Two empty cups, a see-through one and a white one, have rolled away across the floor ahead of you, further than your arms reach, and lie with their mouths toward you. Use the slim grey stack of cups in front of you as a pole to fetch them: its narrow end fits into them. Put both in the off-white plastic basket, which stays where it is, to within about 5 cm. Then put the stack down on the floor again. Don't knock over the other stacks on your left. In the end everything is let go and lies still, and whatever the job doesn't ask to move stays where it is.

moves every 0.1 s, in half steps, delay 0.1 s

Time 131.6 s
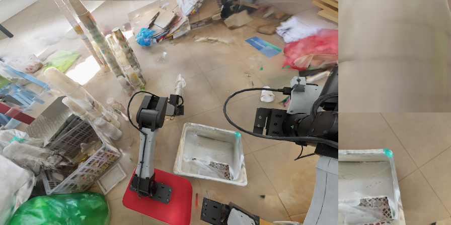C559 R560596289513585550597499476098 L479713377509585552599497488065

L500524542
L497526544506502501490
L495524546506502501490
L492524541506502501490
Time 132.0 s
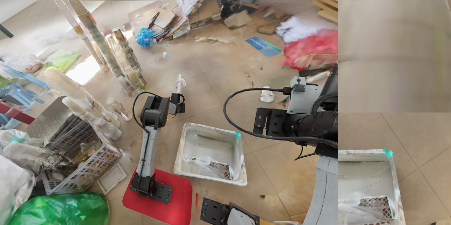C559 R560596289513585550597499476098 L481718384510583555599497487065

L490524543
L488522543506500501490
L488520539
L488516525502502500490
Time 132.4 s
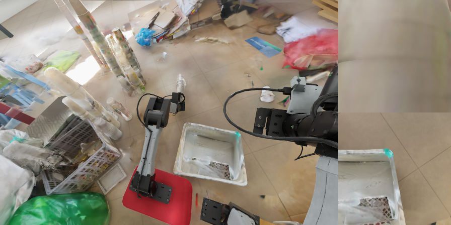C559 R560596289513585550597499476098 L481722391510581558599497487065

L487514518502502502490
L489512517502502502490
L489512519
L488510514502502500490
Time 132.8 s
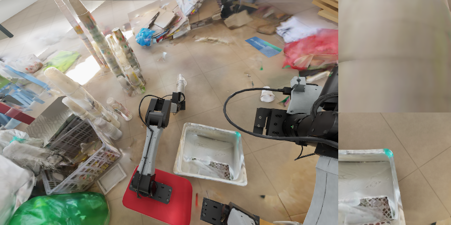C559 R560596289513585550597499476098 L482724394510580560599497486065

L486508514
L486510514502500500490
L487510518
L490508513
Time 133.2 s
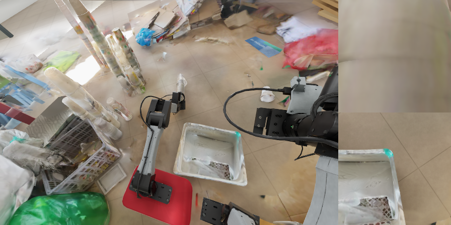C559 R560596289513585550597499476098 L481726396510579561599498486065

L489502508
L487500504
L487500504
L487498504
L487500504
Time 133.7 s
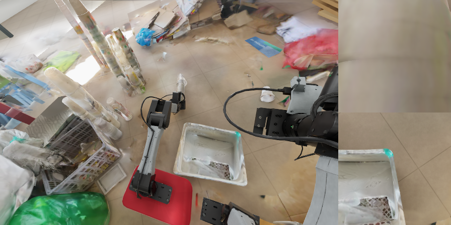C559 R560596289513585550597499476098 L481726397510579561599497487065

L490500502
L494500501
hold
L502502498
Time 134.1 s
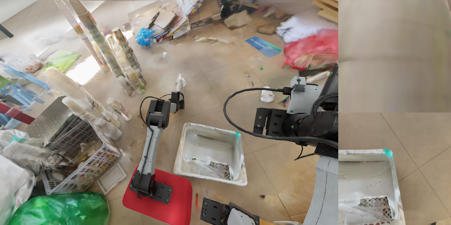C559 R560596289513585550597499476098 L479726397509579561599498487065

hold
hold
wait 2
L507480521515500496490
L512458542527500494490
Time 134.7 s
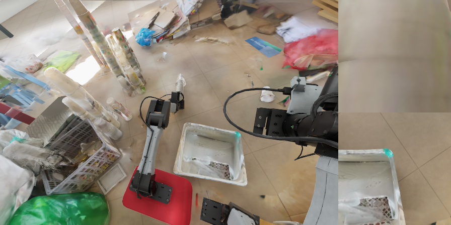C559 R560596289513585550597499476098 L480726398510578562599498487065

L516438555538500491490
L516430555540500492490
L512446540529500494490
R496508512500508500500 L511446534527500494490
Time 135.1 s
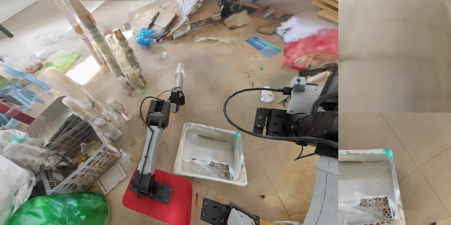C559 R560596289513585550597499476098 L482718407513564576599496486065

R492514523500516500500 L512434538533500493490
R492518523498518502500 L511436534529500492490
R493530531496532501500 L509444495519508497490
R493540547496542501500 L510444463512516500490
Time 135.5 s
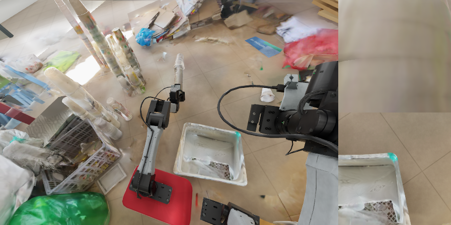C559 R557597294515585551596500472098 L483710412516549586599495485065

R493546549496546501500 L513434439510522501490
R498544540496548501500 L517404442514526500490
R501536535496548499500 L519372452521528497490
R507524523498538498500 L518380474521524497490
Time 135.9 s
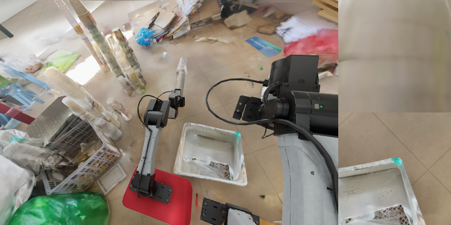C559 R553603302522586546590501456098 L483708400524549584597496475065

R506524525498536498500 L517392468519524497490
R503522531501536496500 L516406450514528498490
R498526538501538496500 L516410432512532498490
R503518531503532496500 L517416452512526498490
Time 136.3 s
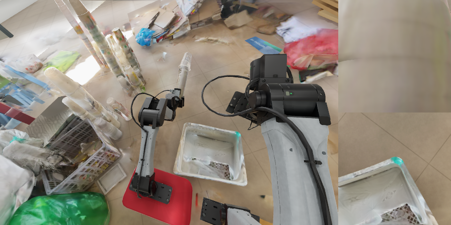C559 R551609307528587540582500443098 L484698392534545583593497464065

R503512533505532497500 L520414450513528496490
R500508538505534495500 L519414438513532496490
R495512548505536495500 L519414424513538496490
R495518550505542495500 L522420418510542498490
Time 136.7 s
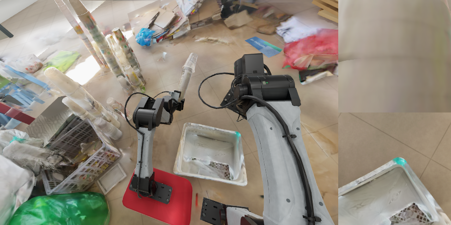C559 R550613313533588535574499433098 L485692383544543578588497452065

R495518548505544495500 L525426413510546498490
R498514542505542495500 L526434419510542498490
R497514544507542495500 L527442413509546497490
R497516550507544495500 L526446407507548497490
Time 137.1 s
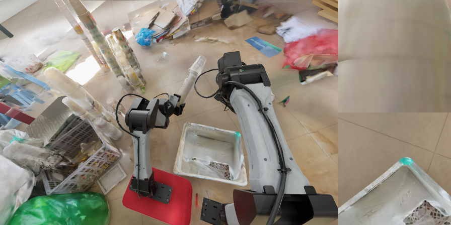C559 R547617319538588528562498422098 L486687373556543570579497439065

R495514546507540495500 L523450416507544497490
R495518548507540495500 L523454412506544499490
R493518549507542493500 L525458403506548499490
R495514546507538493500 L523460410506544499490
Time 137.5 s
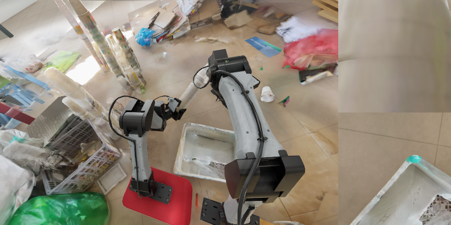C559 R545622328543588520545499411098 L488684361569545556564496424065

R493520547507540493500 L524456409509546497490
R493520549507542493500 L523456402507548497490
R493518545507536493500 L520458410507544497490
R497514532507524493500 L522458408511546496490
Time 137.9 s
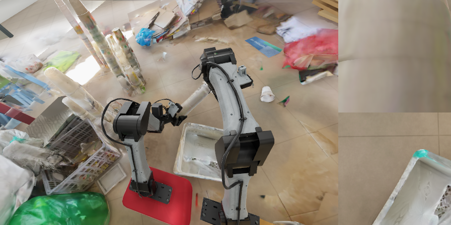C559 R542627335546588512528498404098 L489683349578548541549495413065

R504500515507516493500 L520460408511544496490
R507490507505510493500 L520462406509544495490
R507492505501506492500 L516462432511534492490
R506494503499504492500 L515462442513530492490
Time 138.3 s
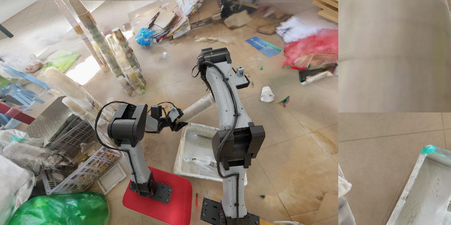C559 R542627336546588512523501403098 L490681340582550527534496406065

R506494503499502492500 L513466439507526491490
R506498503499502494500 L513468439505526491490
R504500503 L515466444506524489490
L514468449506522489490
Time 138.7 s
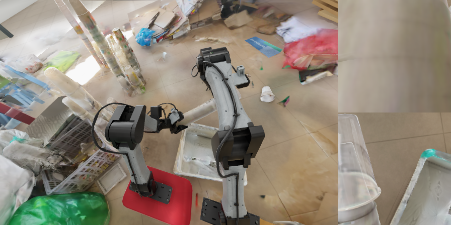C559 R543626337549587512522501402098 L491681335584551520525497403065

L513468451506520489490
L513468451504518488490
L513468451504518488490
L513470451502518488490
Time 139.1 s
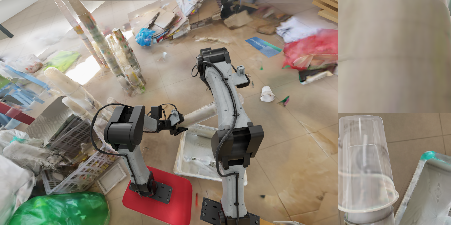C559 R543627337549586512522501402098 L491680332584551517520498402065

L513472455502516488490
L514472464502512488490
L513470468502510486490
L513470468500510486490
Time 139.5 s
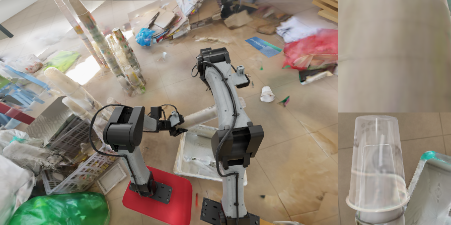C559 R543627337549586512522501402098 L491680331584552515518499402065

L513472468500510486490
L513472468500508486490
L512476473500508488490
L509484483499506492490
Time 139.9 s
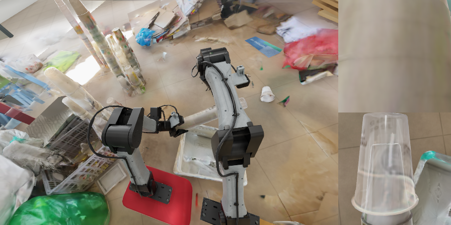C559 R543627337549586512522501402098 L492678328586549513515499401065

L507490491499504494490
L503496494
L503500494
hold
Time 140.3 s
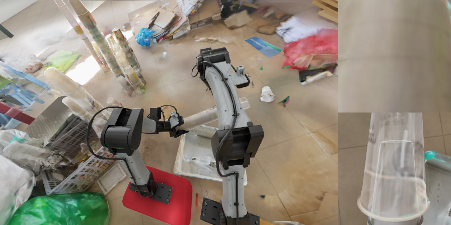C559 R543627337549586512522501402098 L493676328588546511514498401065

hold
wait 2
R512524500
R526546502
R538568502498504502500
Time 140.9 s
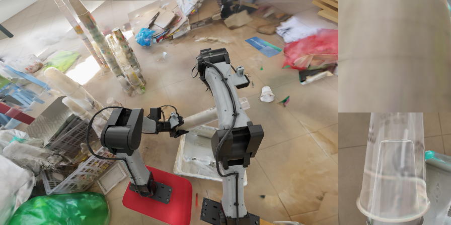C559 R543631337549586510522499402098 L493676327588546511514498401065

R549560495
R553546494504506501500
R548536493506504501500
R539528496506502501500
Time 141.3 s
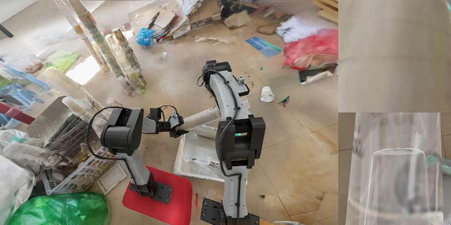C559 R550646338550586506519496402098 L493676327588546511514498401065

R533520495
R527508496506500501500
R525504498506500501500
R522502499508500501500
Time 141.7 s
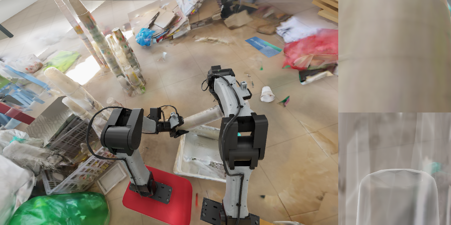C559 R554652338550586505518496402098 L493676327588546511514498401065

R520502499508500501500
R519500497506500503500
R516496498506500503500
R518498499508500501500
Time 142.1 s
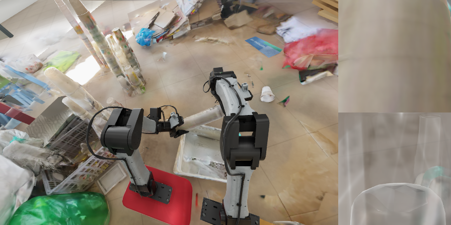C559 R556654338550587506518496402098 L492676327588546511514498401065

R516502498506500501500
R515500496
R512492498506500501500
R512492498506500501500
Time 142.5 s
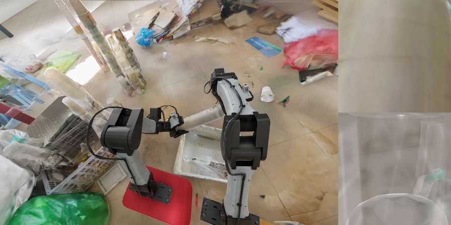C559 R556656338550586506519496402098 L492676327588546511514498401065

R510490498506500503500
R510488498506500501500
R510488498508500501495
R510488499508502501495
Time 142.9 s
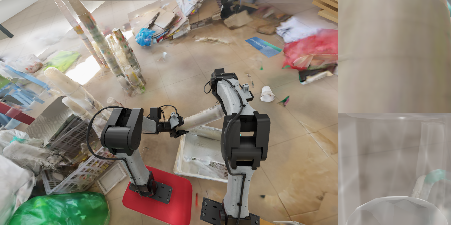C559 R557656338550586506519496402097 L492676327588547512514498401065

R509486497506502503493
R504486501506500501493
R500490500504500501493
R498496500502500500493
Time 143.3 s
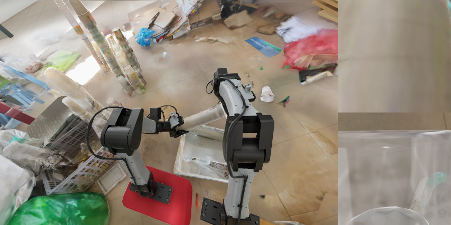C559 R558655337549587508518499402088 L492677328588547512514498401065

R498500500500500500493
R498502500500500500493
R498502500500500500493
R498502500500500500493
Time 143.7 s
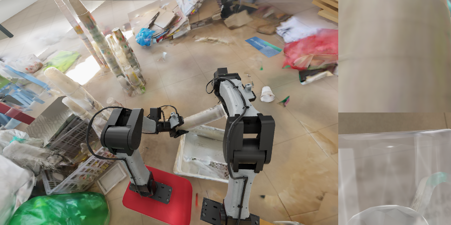C559 R558654338549587509518499402078 L492677328588547512514498401065

R498502500498500500493
R498502500498500500493
R498502500498500500493
R500502500500500500493
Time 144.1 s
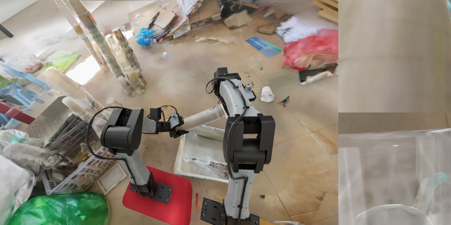C559 R558654338549587509518500402073 L492677327588547511514498401065

R500502502500500500493
R500502500498500500495
R500502500498500500506
hold
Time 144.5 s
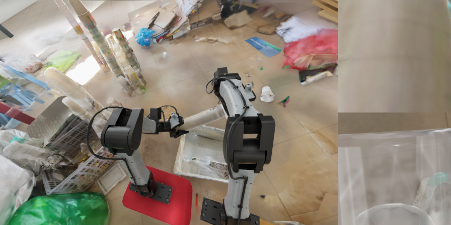C559 R558654338549587509518500402072 L492677327588547511514498401065

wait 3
R519496505 L482504497
R537492508 L462510494
R563486513 L438516495
R583486514 L421522500510500501490
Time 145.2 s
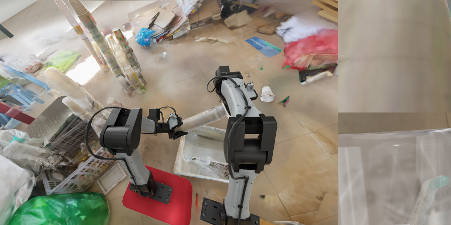C559 R562651339550586510517501402072 L488678324588546509515491401065

R565496510 L438520507516502502490
R547504497495486503500 L444522522518496505490
R534506489495474507500 L444524526511488508490
R503516468494462511500 L447524541503474509490
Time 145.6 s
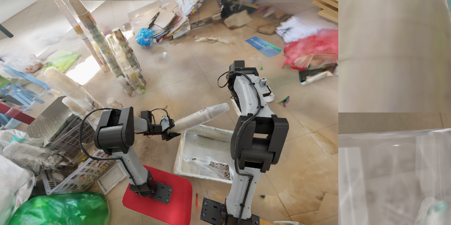C559 R572651340549587510520500402072 L478678326588546515519497402065

R477512450494454513500 L456522548498464512490
R452502442496448514500 L465526545486456512490
R443502447498444514500 L466532535474450510490
R442512445496442514500 L463526543474446510490
